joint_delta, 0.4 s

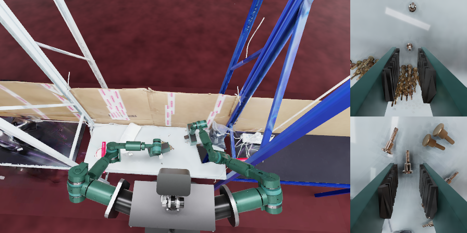R joints -52 109 118 -36 -33 66 -88, 478 -112 19, 5 1 -100, 97 23 5, 23. L joints 38 86 -9 -78 -52 86 73, 326 119 68, 0 -1 -100, -34 94 -1, 19. Camera -93 -2 1517, 46 1 -89, 5 -100 1

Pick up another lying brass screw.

R504498501507500497502484 L504498501501501498498500
